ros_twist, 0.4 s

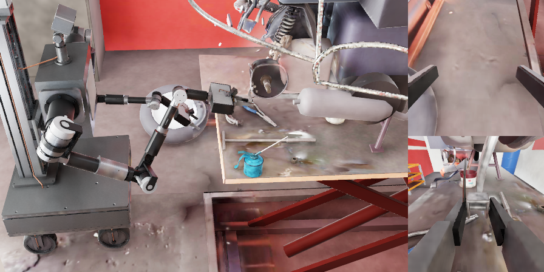R 797 -153 129, 98 -4 -21, -4 -100 0, 20. L 631 426 -395, 72 3 -69, 2 -100 -2, 82. Base. Camera 435 -1813 1297, 8 78 -62, 99 -10 0

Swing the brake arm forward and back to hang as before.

right_twist: {linear: {x: -0.002, y: 0.000, z: -0.002}, angular: {x: 0.00, y: 0.04, z: 0.00}}
right_gripper: {position: 0.037}
left_twist: {linear: {x: 0.000, y: 0.000, z: 0.000}, angular: {x: 0.00, y: 0.00, z: 0.00}}
left_gripper: {position: 0.082}
cmd_vel: {linear: {x: 0.000, y: 0.000}, angular: {z: 0.000}}
